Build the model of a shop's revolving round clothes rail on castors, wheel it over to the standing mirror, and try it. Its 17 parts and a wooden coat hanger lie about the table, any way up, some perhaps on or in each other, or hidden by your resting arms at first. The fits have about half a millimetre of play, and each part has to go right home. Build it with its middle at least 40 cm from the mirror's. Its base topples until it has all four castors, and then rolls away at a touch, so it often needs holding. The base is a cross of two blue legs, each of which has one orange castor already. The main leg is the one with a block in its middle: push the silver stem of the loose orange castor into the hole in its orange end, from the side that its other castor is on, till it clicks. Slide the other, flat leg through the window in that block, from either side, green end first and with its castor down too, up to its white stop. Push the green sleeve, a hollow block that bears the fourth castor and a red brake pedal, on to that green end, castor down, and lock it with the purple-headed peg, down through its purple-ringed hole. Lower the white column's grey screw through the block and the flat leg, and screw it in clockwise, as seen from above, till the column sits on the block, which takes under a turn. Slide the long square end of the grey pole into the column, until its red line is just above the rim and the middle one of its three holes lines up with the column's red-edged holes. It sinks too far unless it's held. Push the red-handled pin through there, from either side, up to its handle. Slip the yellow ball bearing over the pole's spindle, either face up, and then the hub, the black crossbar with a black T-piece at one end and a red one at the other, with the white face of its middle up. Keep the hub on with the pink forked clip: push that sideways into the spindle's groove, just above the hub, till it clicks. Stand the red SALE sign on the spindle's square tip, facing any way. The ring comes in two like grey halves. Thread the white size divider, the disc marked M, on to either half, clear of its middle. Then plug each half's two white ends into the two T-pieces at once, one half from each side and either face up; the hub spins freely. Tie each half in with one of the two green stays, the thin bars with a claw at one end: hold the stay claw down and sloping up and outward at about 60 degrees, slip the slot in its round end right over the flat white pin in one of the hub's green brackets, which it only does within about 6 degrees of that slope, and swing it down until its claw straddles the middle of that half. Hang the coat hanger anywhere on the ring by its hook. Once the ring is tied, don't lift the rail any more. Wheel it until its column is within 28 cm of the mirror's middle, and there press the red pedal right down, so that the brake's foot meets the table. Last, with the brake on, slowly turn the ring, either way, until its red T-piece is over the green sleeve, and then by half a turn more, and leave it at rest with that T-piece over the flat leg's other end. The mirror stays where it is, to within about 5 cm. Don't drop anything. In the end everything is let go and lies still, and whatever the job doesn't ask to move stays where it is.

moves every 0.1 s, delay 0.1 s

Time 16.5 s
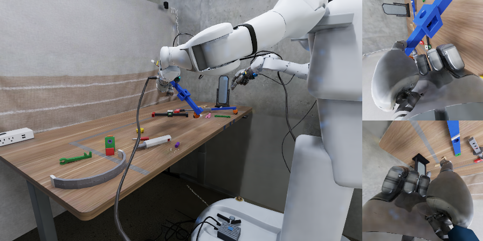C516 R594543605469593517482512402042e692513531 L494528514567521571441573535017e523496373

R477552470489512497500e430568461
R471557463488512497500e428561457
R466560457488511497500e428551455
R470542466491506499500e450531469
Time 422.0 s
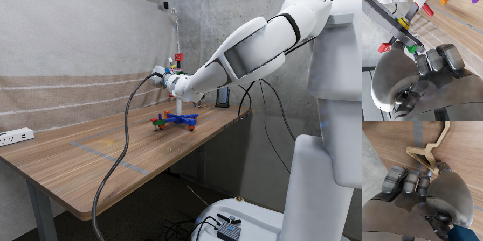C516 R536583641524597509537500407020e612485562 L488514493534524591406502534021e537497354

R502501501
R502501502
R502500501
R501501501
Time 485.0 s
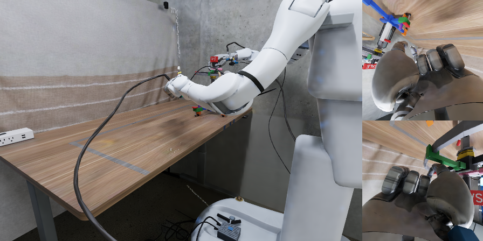C516 R556512615453585476582531451000e664488562 L506542533548565559423499564011e538524391

R509503498e507514493
R507500497498501502500
R507501498499501502500
R508502497499502502500
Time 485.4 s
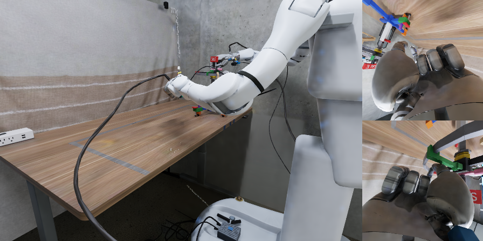C516 R559512615452584477580532450000e667491560 L506542533548565559423499564011e538524391

R508502497
R508503496e507512493
R508501497500501501500e506514493
R507499497499502503500
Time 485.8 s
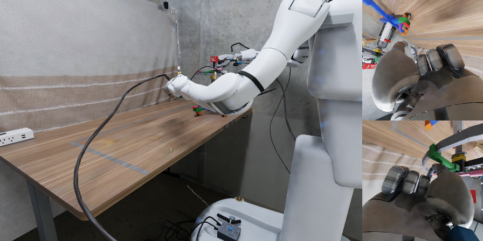C516 R562512614450584477579533449000e671492558 L506542533548565559423499564011e538524391

R507501497
R507502496
R507502496500501501500
R508502495e510509492
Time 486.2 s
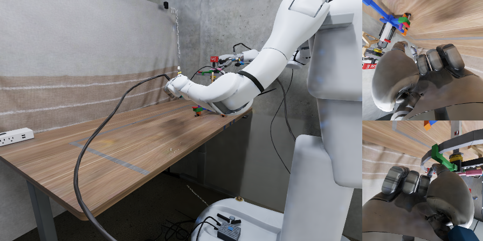C516 R564512613448583478578535447000e674495556 L506542533548565559423499564011e538524391

R508502495499502501500
R505501497
R505501497
R506501496500500501500
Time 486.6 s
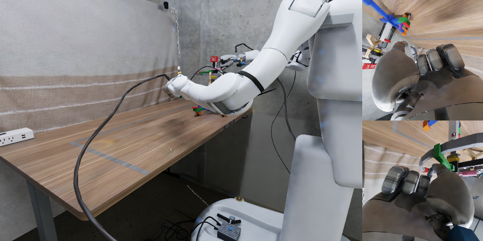C516 R566512611447582478576535446000e677497554 L506542533548565559423499564011e538524391

R507501495500501502500
R507502495
R505502497
R504501497
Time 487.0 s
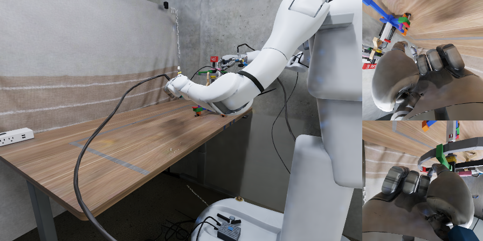C516 R569512609445581479575537445000e680499551 L506542533548565559423499564011e538524391

R505501496499501501500
R506501494
R507502494500501502500
R505502496
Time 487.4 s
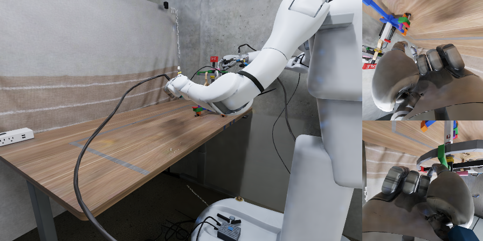C516 R570512608444580479574537444000e682500550 L506542533548565559423499564011e538524391

R505502496
R505501495499500501500
R506501494499501502500
R506501494
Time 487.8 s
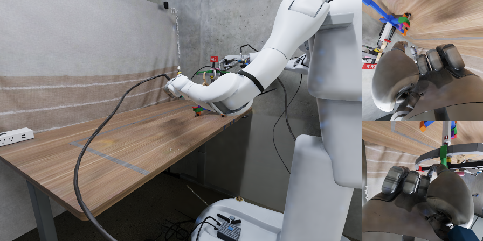C516 R572512606442579479573539444000e684502547 L506542533548565559423499564011e538524391

R505501495
R504501495500500502500
R504501495
R505501494500500502500
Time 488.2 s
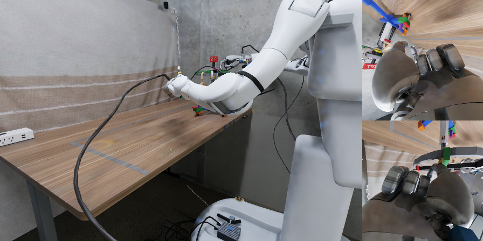C516 R573512604441578479572540444000e686504545 L506542533548565559423499564011e538524391

R505500493
R504501494500500502500
R504501495
R504501494501500502500
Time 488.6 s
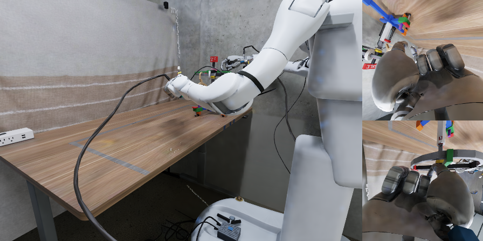C516 R574512601439576479571542444000e687506543 L506542533548565559423499564011e538524391

R504500493
R504500493501500502500
R504500494
R503500493
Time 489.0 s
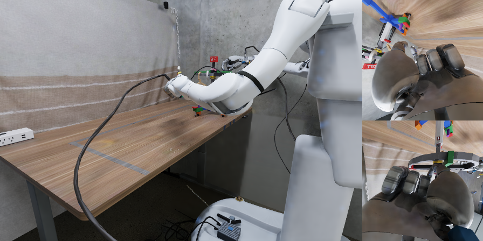C516 R576512599437575481571544445000e688507540 L506542533548565559423499564011e538524391

R503500493501500501500
R503500493502500502500
R503500493502499502500
R502500493
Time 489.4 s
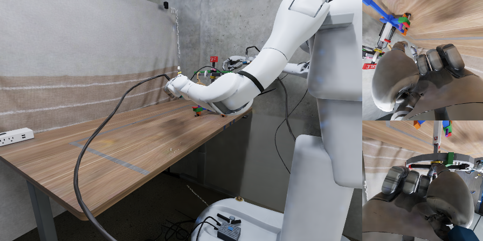C516 R576512596436575482570547446000e690509538 L506542533548565559423499564011e538524391

R502500494502499501500
R502500493
R502500492502499501500
R502500492503499501500
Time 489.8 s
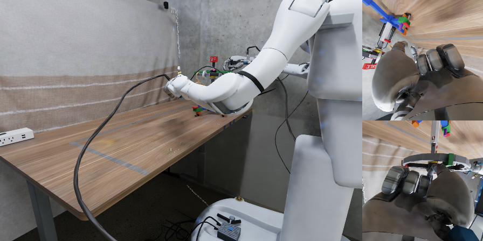C516 R577512593436575483570549448000e690510537 L506542533548565559423499564011e538524391

R501500493
R501499493503499501500
R501500493504499501500
R500499493504499500500
